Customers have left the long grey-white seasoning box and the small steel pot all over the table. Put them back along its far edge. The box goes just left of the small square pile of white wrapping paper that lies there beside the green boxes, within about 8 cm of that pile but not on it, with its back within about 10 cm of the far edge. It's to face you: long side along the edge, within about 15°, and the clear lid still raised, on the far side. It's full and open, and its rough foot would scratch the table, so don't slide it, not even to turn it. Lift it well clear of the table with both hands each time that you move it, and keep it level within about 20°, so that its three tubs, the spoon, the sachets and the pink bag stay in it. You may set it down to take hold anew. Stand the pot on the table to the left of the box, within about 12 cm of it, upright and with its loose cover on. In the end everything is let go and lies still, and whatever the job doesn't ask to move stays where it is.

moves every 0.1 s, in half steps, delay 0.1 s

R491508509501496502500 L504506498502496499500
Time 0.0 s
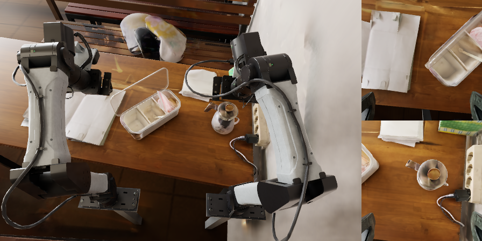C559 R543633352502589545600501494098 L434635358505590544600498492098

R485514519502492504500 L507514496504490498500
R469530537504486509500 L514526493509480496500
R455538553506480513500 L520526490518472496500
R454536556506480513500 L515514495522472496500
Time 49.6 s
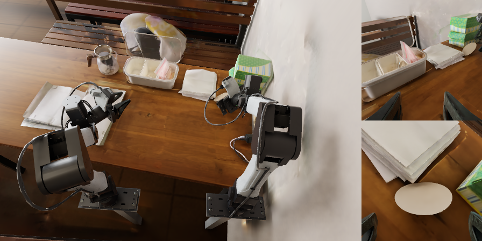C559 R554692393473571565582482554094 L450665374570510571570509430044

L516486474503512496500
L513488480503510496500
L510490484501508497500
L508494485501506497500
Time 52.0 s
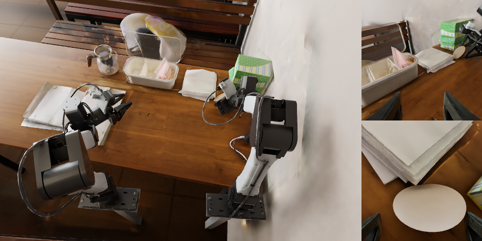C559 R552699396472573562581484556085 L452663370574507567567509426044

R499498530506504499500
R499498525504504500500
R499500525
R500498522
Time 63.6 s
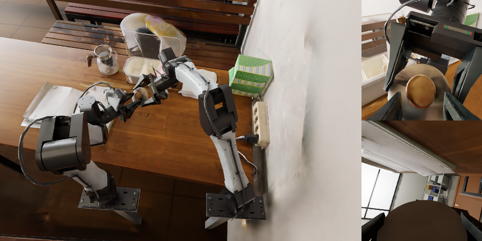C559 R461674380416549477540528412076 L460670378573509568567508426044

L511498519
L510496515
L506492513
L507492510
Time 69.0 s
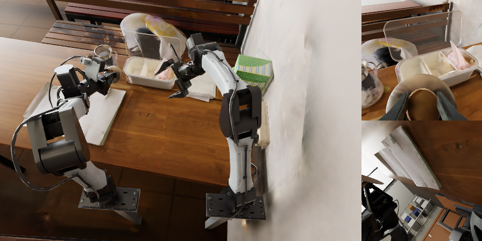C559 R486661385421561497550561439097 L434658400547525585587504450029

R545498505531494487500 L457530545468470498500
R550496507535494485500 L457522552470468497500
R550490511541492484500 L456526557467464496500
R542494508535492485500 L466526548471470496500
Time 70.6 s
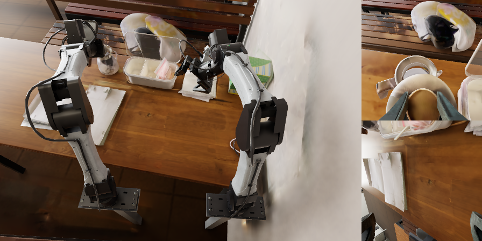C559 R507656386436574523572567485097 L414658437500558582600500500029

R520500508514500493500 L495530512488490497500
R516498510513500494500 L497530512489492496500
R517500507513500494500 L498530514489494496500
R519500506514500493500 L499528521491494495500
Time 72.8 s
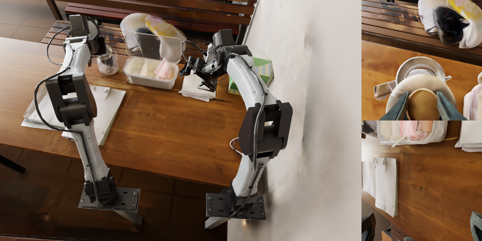C559 R511655387440575529576564492097 L413662444495562578600500507029

L495526549
L498530532
L498538519493500499500
L497534512495500498500
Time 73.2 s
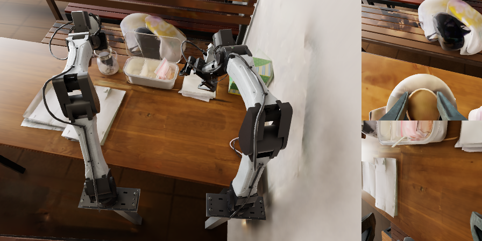C559 R511655387440575529576564492097 L412665451495562578600500506029

L499524512
L499526507
L499524503
L501522502
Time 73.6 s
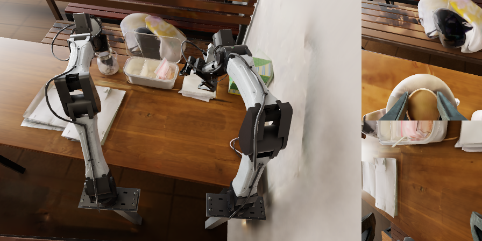C559 R511655387440575529576564492097 L412667452495563577600500507029

L501528502
L500534500
L500530500
L500526500
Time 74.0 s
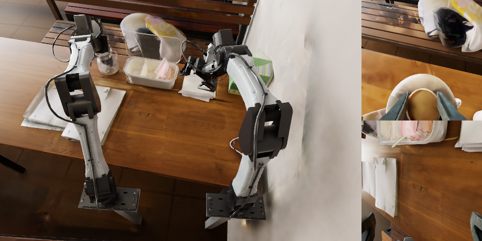C559 R511655387440575529576564492097 L412669452495563577600500507029

L501526502
L500524500
L500518500
L501512502
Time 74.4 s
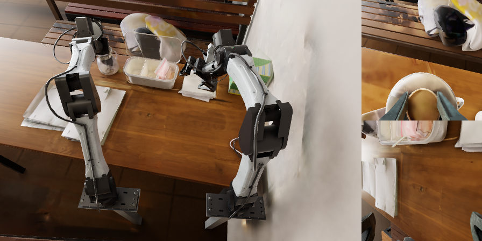C559 R511655387440575529576564492097 L412671452495563577600500507029

L500512500
L500512500
L500512500
L502512499
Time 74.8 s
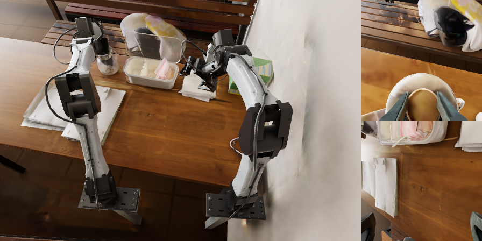C559 R511655387440575529576564492097 L412672452495563578600500507029

L500508500
L500504500
hold
hold
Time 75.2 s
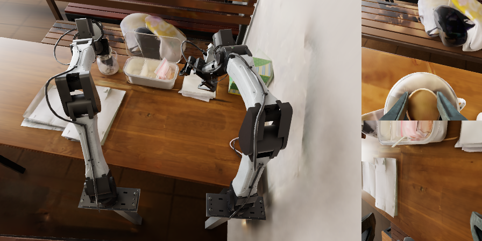C559 R511655387440575529576564492097 L412672452495563578600500507029

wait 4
L498506496
L497508495
L499508494
L500510491
L501510488493500499500
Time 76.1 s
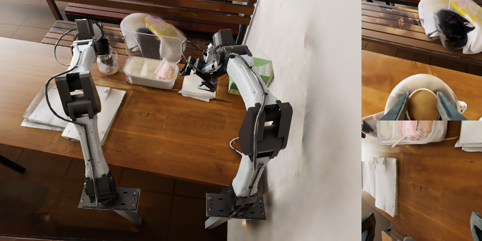C559 R512655387440575529576564492097 L412672453495561579600500507029

L500510487493500499500
L500510487493500499500
L500510487493500499500
L500510487493500499500
L501510488493500499500
L501510488493500499500
L503510488493500499500
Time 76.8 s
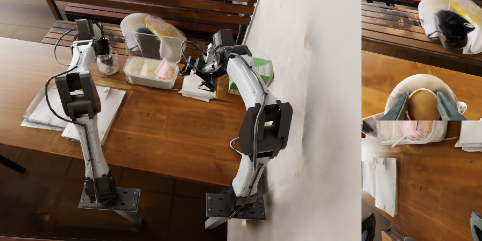C559 R512655387440575529576564492097 L412672453495561579600500507029

L502510490493500499500
L502510490493500499500
L500508496
L501508497
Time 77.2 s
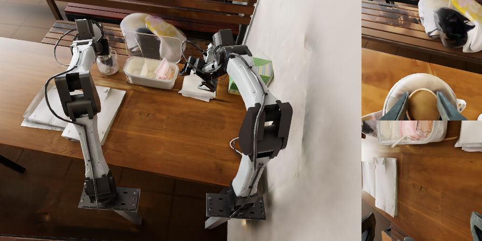C559 R512655387440575529576564492097 L412672452495562578600500507029

L501508497
L500506500
L500506500
L500506500
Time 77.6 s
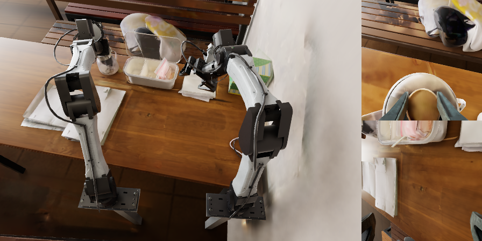C559 R512655387440575529576564492097 L412673452495563577600500507029

L499506503
L499504503
L500504504
L500504504
L500504504
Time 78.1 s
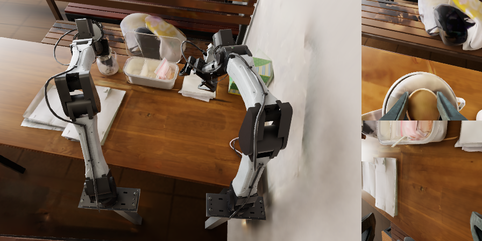C559 R511655387440575529576564492097 L412673451495564577600500507029

L500504504
L500504504
L499504507
L497502508
L497502508502500499522
L498502505502500499522
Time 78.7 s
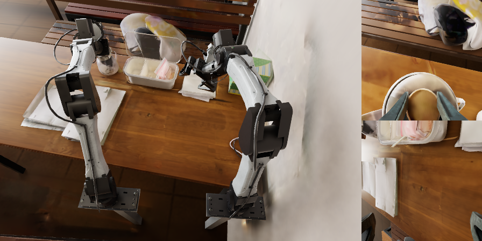C559 R511655387440575529576564492097 L412673452495564577600500507033

L500494504504500500513
L500492504
L500492504
L500492504
L502486504
L501482502
L502466495
L503450488
L507428468
L510408448
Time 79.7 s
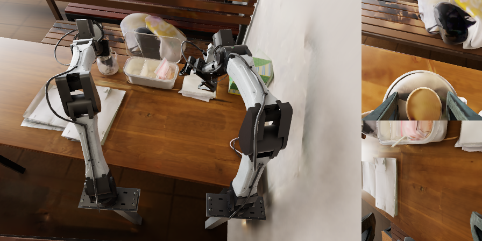C559 R511655387440575529576564492098 L412674452495565576600500507050

L512398425504500500530
L514384415510500502530
L513378427517500503516
L511378432520500504519
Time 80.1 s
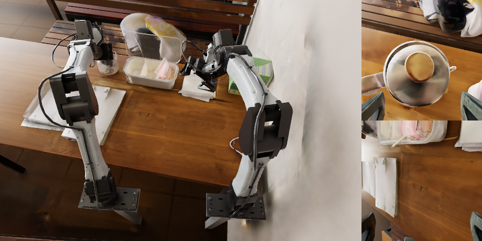C559 R511655387440575529576564492098 L414672440496570571600499507079

L508390443522500505519
L508404447522500505510
L504410458522500505500
L502410472524500504500
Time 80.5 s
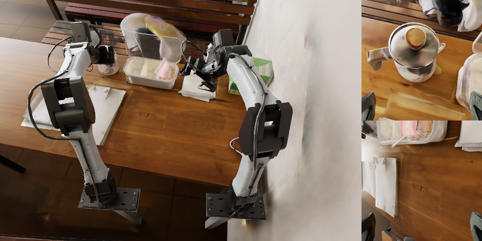C559 R511655387440575529576564492098 L416667428496571570600498507097

L499408480525500506500
L499410485527500505500
L500414487525500506500
L498414487525500506500
